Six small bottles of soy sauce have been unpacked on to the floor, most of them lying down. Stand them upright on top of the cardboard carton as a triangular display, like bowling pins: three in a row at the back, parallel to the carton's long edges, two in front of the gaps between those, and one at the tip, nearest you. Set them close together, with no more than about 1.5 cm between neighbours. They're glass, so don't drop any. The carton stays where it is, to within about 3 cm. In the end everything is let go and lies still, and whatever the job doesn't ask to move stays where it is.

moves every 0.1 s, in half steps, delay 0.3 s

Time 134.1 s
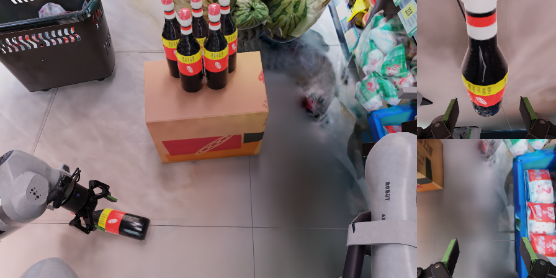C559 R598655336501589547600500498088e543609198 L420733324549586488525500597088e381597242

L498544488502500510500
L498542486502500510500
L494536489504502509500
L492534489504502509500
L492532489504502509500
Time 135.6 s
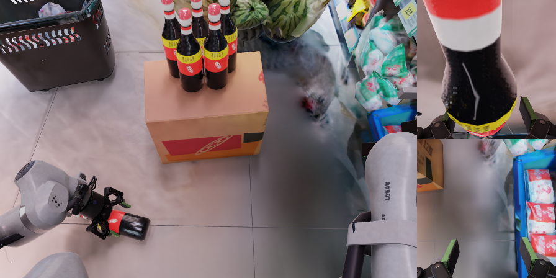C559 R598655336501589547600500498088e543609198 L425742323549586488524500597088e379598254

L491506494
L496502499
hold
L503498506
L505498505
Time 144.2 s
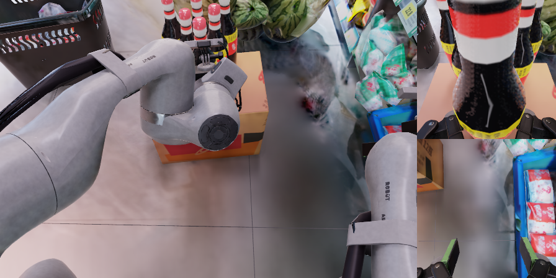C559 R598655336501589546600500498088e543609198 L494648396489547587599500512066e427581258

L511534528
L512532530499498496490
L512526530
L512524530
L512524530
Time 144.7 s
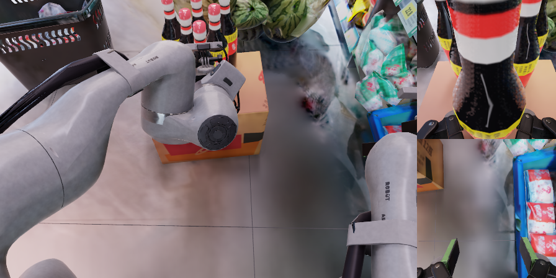C559 R598655336501589546600500498088e543609198 L493652397489548587599502511066e428581259

L512518530
L511514528
L511510528
L511506526
L511506526
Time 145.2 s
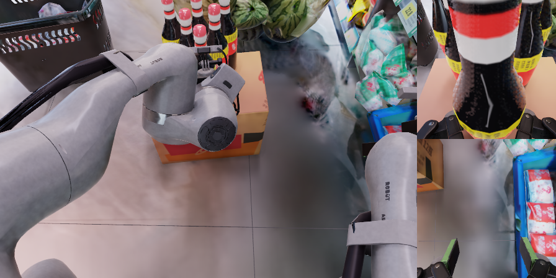C559 R598655336501589546600500498087e543609198 L493655398489549587599501511066e429582261

L511506526
L509508525
L506508519
L504506511
hold
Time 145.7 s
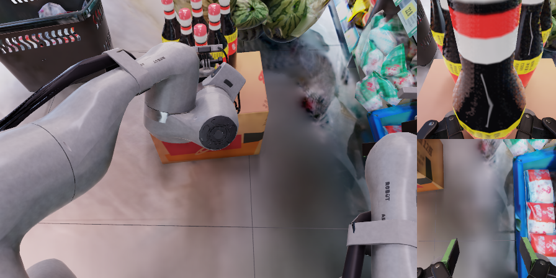C559 R598655336501589546600500498087e543609198 L494656400489548587599500512066e431582262

L499500496
L499500492
L499500492
L499500492
L497500492
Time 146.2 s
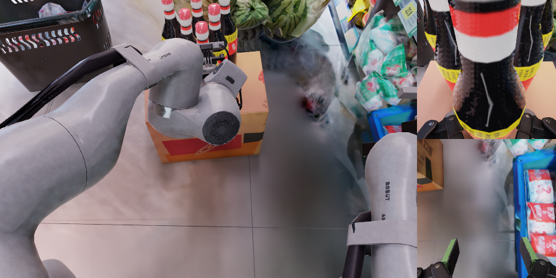C559 R598655336501589547600500498087e543609198 L495656402489548587599500513066e433582264

L495500493
L495500493
L495500493
L495500493
L495500493
L495500493498500500523
L495500493498500500523
L495500493498500500523
L497504494498500500515
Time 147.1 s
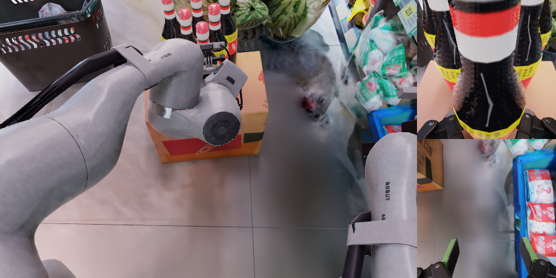C559 R598655336501589547600500498087e543609198 L495656402489548587599499512069e432582263

L497520494
L497534496495500505500
L500534498495500505500
L500526502
L503514506
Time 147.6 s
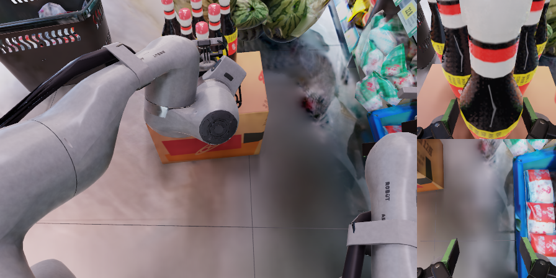C559 R598655336501589547600500498087e543609198 L495653401490547588599498512088e431582262

L503506508
L504502509
L503498508
L505488495
L507478481
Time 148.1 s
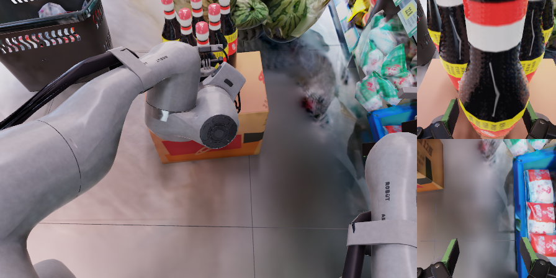C559 R598655336501589547600500498087e543609198 L494657400489549587599500512088e431582263

L510466454
L509456427
L507450403
L502450386
L495456381
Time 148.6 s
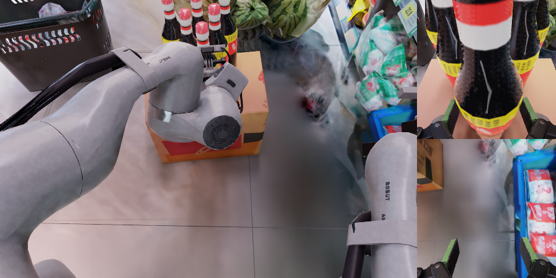C559 R598655336501589547600500498087e543609198 L497655399489548587599501512088e430582261

L489470404
L487478415
L487484425
L489488429
L492488434
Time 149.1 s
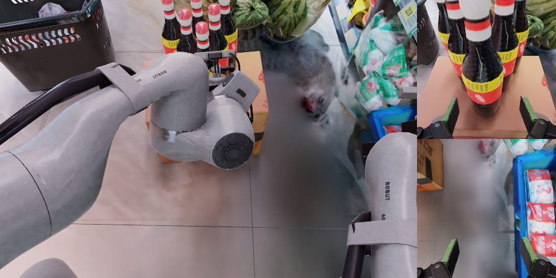C559 R598655336501589547600500498087e543609198 L499646385489547588599501512088e424581252

L491490441
L489492451
L488494457
L488496457
L490494457
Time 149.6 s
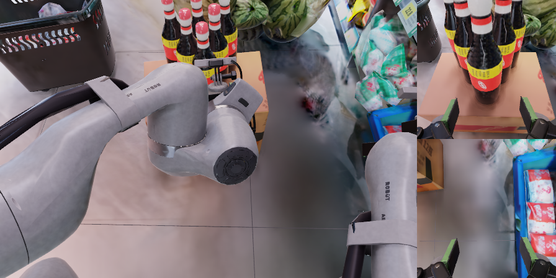C559 R598655336501589547600500498087e543609198 L500644377489547587599501512088e419582248

L490494455
L490492455
L489494459
L488496466
L486500470
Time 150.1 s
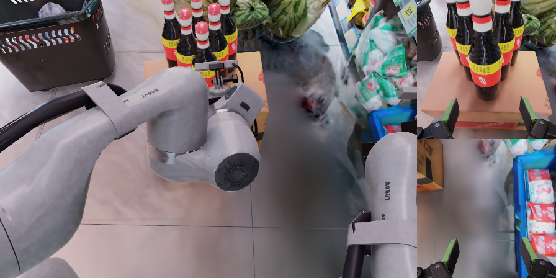C559 R598655336501589547600500498087e543609198 L500643374489547587599501512088e418582246

L487500472
L489500475
L491498483
L495500493
hold
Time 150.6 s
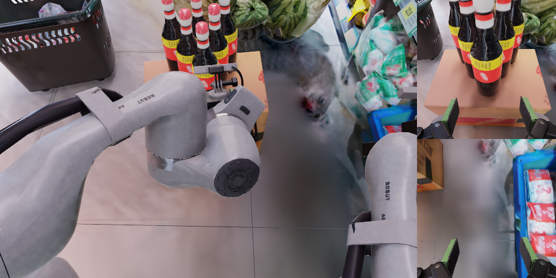C559 R598655336501589547600500498087e543609198 L499643371489548587599500512088e416583245

L501502504
L503502506
L505502505
L505500505
L505500505
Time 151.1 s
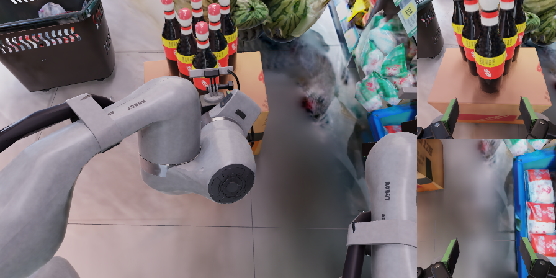C559 R598655336501589547600500498087e543609198 L498642369489548587599500512088e413583243

L505500505
L505500505
L505500505
L505500505
L505500505
L505500505
L505500505
L505500505
L505500503
L505500503
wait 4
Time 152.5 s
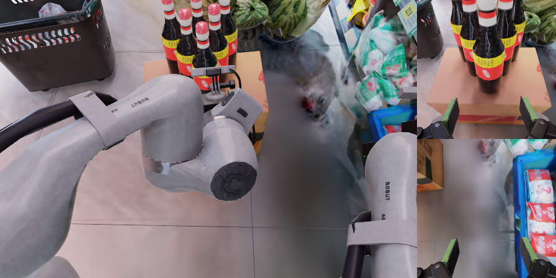C559 R598655336501589547600500498087e543609198 L499643370489548587599500512088e414583244

done
